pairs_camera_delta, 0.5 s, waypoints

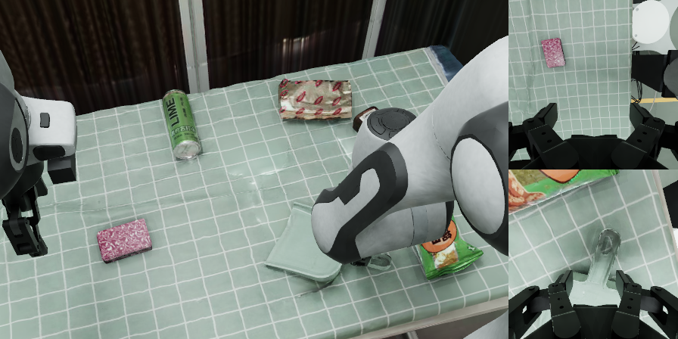R 180 128 1089, 0 57 82, -15 81 -57, 52. L -280 66 822, 1 59 81, 19 79 -58, 85. Camera 1019, 0 -59 -81

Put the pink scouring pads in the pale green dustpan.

R: position x=+10 y=-41 z=-27 rotation rx=-0.5 ry=-15.0 rz=-21.3 grip=+33
